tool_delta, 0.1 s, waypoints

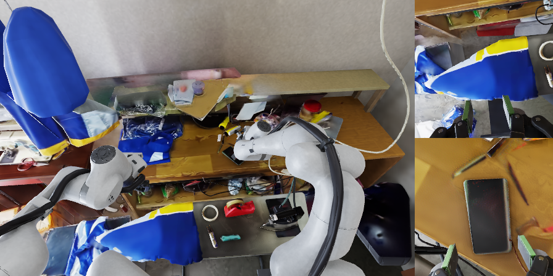R 172 1017 777, -23 94 25, 73 0 68, 87. L -307 822 432, -1 99 17, 100 -1 7, 48. Camera 1079, -1 75 67, 100 1 0

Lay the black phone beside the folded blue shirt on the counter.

R506508505500500502501 L501500500501499499499
